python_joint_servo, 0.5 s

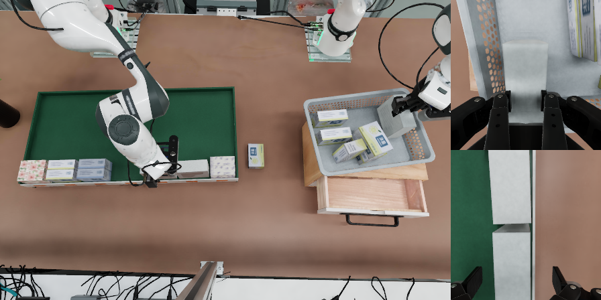R joints 23 40 6 -79 -7 118 -61, 652 -198 159, 1 0 -100, 100 4 1, 87. L joints 6 -9 2 -128 1 118 1, 488 592 304, 0 0 -100, 10 -100 0, 34. Camera 880 48 1071, -32 -1 -95, -2 100 0
right.servo_j([0.395, 0.697, 0.112, -1.370, -0.122, 2.068, -1.069])
right.gripper.move(0.087)
left.servo_j([0.111, -0.164, 0.039, -2.234, 0.014, 2.054, 0.017])
left.gripper.move(0.034)

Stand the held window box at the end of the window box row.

right.servo_j([0.269, 0.733, 0.219, -1.063, 0.276, 1.640, -0.916])
right.gripper.move(0.088)
left.servo_j([0.094, -0.237, 0.044, -2.035, -0.124, 1.787, 0.038])
left.gripper.move(0.000)
